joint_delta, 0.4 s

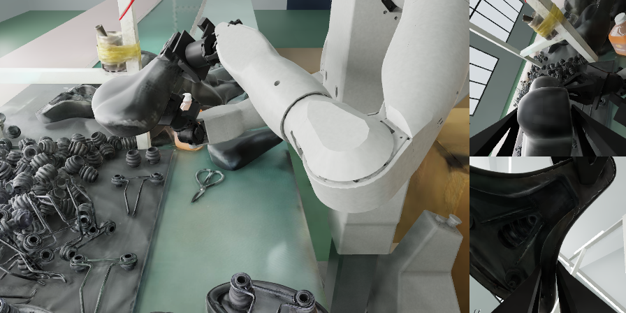R joints -12 -14 27 77 66 37 -58, 602 -42 312, 41 42 81, -33 -75 57, 18. L joints 47 51 -64 -128 13 42 5, 536 4 398, 72 -58 -38, -61 -29 -73, 63. Camera 376 971 682, 0 -87 -49, -100 0 0

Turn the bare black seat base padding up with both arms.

R510533472494517514492482 L496503502499497489500460
